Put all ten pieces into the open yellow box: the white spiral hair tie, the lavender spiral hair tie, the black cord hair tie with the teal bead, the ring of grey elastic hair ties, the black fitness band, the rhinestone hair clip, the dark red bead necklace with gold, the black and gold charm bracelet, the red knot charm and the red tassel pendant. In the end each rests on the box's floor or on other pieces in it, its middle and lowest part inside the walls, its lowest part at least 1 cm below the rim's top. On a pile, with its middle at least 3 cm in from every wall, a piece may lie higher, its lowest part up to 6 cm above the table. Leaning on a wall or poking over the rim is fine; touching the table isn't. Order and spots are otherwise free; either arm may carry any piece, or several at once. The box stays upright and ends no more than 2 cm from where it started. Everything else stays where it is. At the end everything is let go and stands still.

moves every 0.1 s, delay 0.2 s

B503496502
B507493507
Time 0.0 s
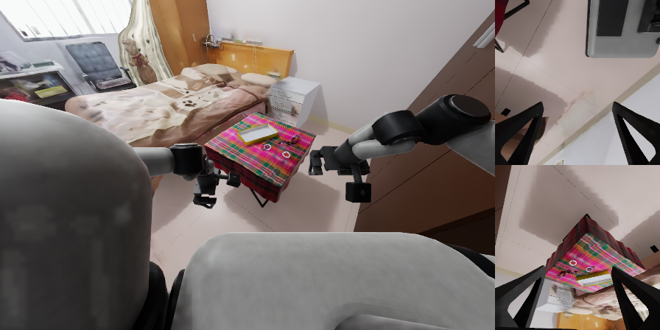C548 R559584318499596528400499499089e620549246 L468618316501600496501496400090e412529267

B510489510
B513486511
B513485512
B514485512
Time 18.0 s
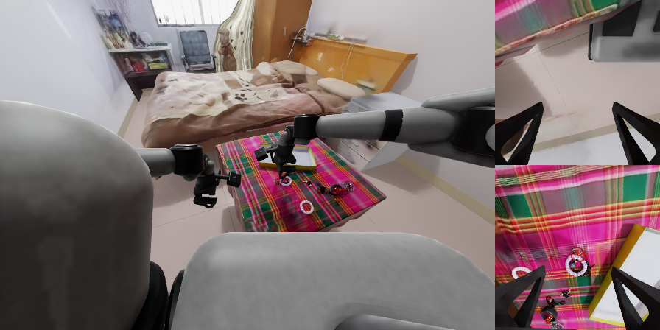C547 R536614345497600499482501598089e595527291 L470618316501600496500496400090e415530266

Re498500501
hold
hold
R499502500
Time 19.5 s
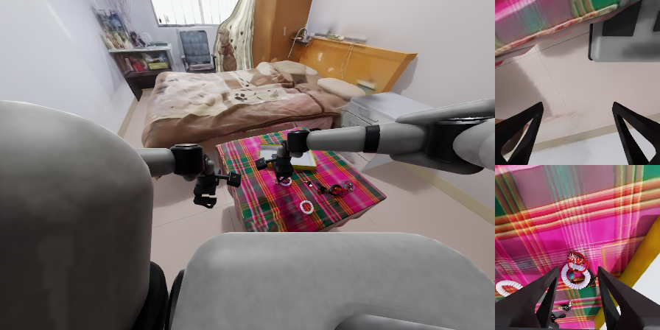C547 R538630345500600499489501599052e592535294 L470618316501600496500496400090e415530266

R499514501
R498511499
R497508499
R497507500
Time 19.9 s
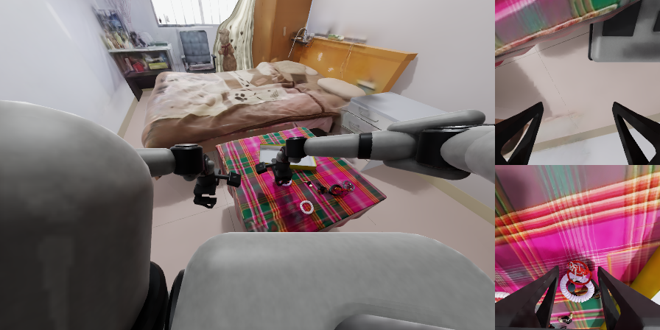C547 R539634345500600499490501599052e592539294 L470618316501600496500496400090e415530266

R498505500500500500460
R499504499500500500460
R499503499500500501462
R500503499500500501473
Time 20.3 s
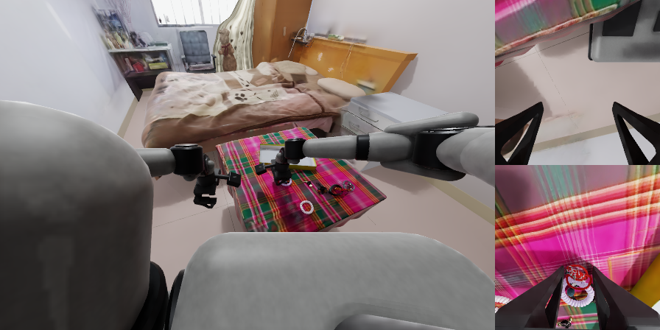C547 R538635345500600500490500599033e592540294 L470618316501600496500496400090e415530266

R500503499500500500474
R499503499500500500475
R500503499500500500475
R500502499
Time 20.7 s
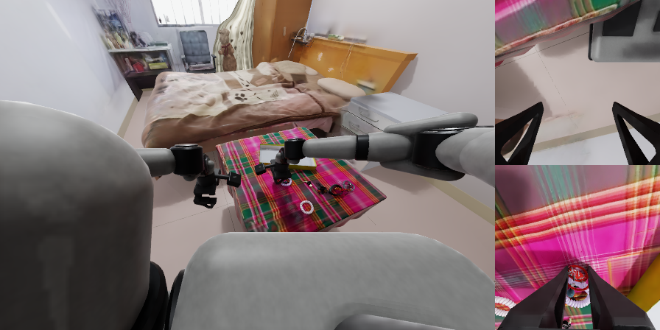C547 R538635345500600500489500599026e592539294 L470618316501600496500496400090e415530266

R500496499
R500491500
R501481500
R503471501
R503470500
R502473501
R502485500
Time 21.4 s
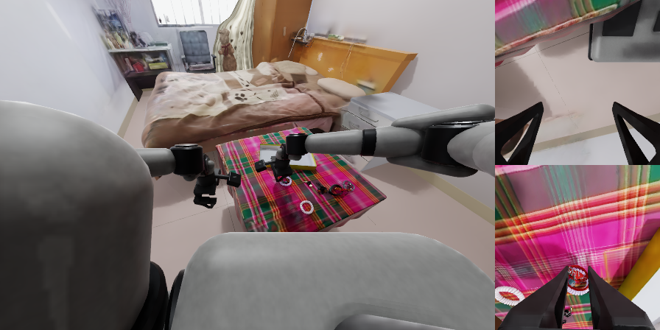C547 R538627345500600501488499599026e593535293 L470618316501600496500496400090e415530266

R502493501
R501497499
R501498499
R501498499
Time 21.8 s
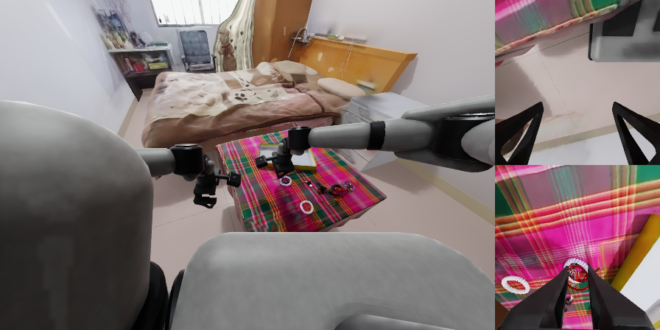C547 R538624345500600501488499599026e593532293 L470618316501600496500496400090e415530266

R501498500
R500498500
hold
hold
hold
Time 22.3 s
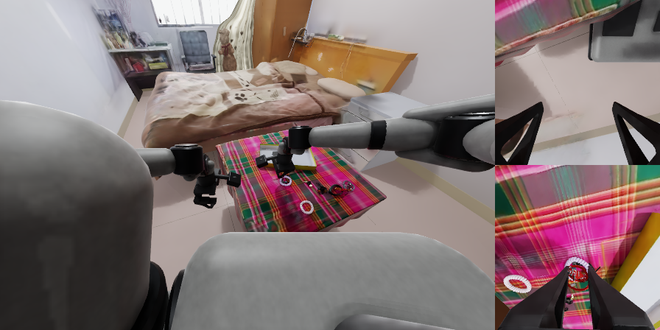C547 R538623345500600500489500599026e593532293 L470618316501600496500496400090e415530266

R505500511502500500490
R509500521505499500490
R518501542510497500490
R525502556513496500490
R528501562515497500490
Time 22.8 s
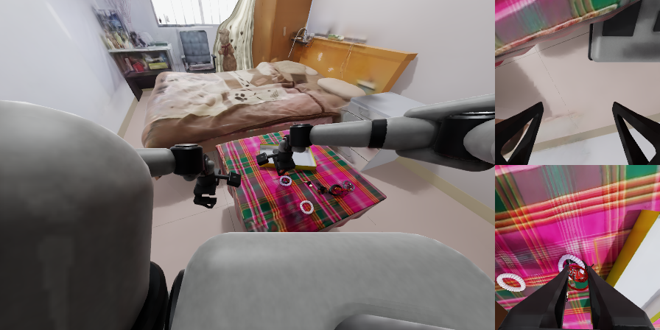C547 R541622352500600505486495599025e593532293 L470618316501600496500496400090e415530266

R526504558514497500490
R517510544510497500490
R508516530507497500490
R498525512504497501490
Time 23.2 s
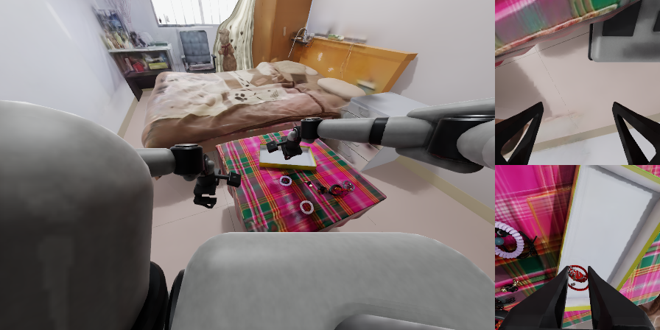C547 R554621376500597524485476596025e593535294 L470618316501600496500496400090e415530266

R493530503501498501490
R495528499
R495522501
R494513502502498501514
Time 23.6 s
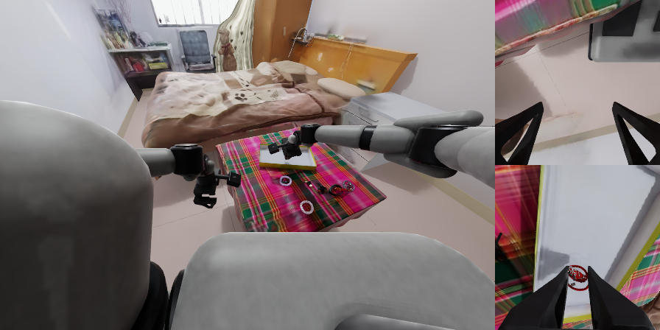C547 R554630379500597526483475595025e591540295 L470618316501600496500496400090e415530266

R495508502502498500513
R496505501501498500512
R496504501
R496504500
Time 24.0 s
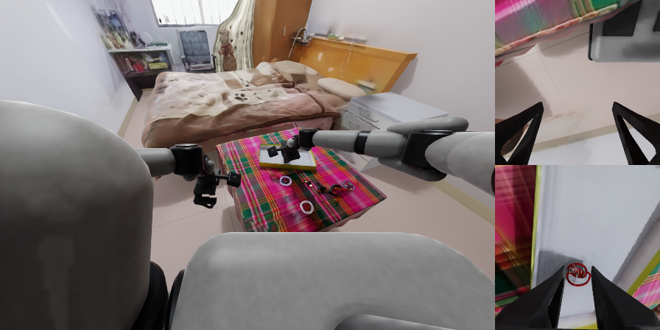C547 R554633379499596527482474595036e590543296 L470618316501600496500496400090e415530266

R497504500
R496504500
R497504500
R498503500
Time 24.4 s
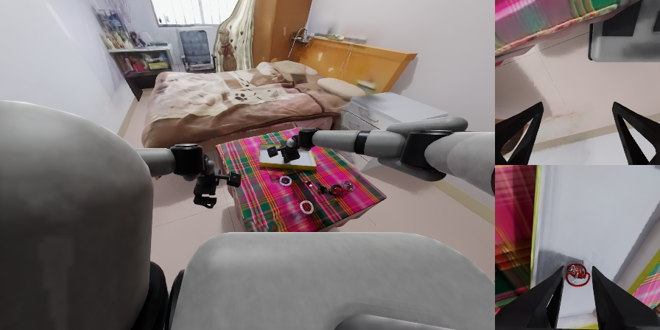C547 R553633380499596527482473595037e590543296 L470618316501600496500496400090e415530266

R500502500
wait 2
R500492500
R500482500
R501474500
R505471500
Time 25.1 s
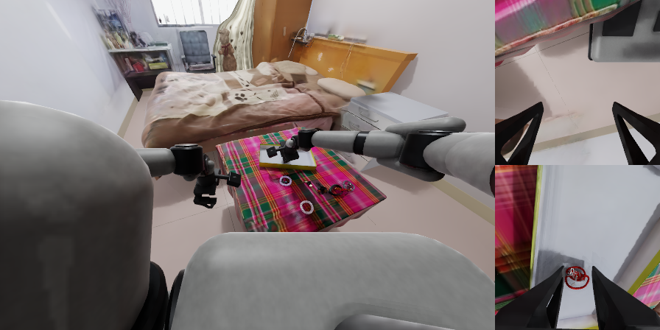C547 R552631380498596528481472594037e590541296 L470618316501600496500496400090e415530266

R508482487498502499500
R510492476496501499500
R513499459494500499494
R517501447493500498494
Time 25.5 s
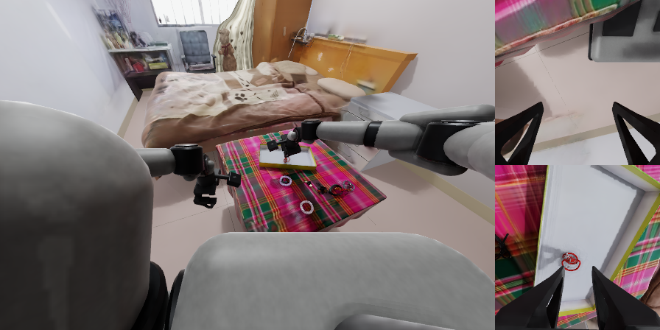C547 R552622376497596527480473594037e594535293 L470618316501600496500496400090e415530266

R519499438493500498492
R521497435493500499500
R521496434493500499500
R522497434493500498500
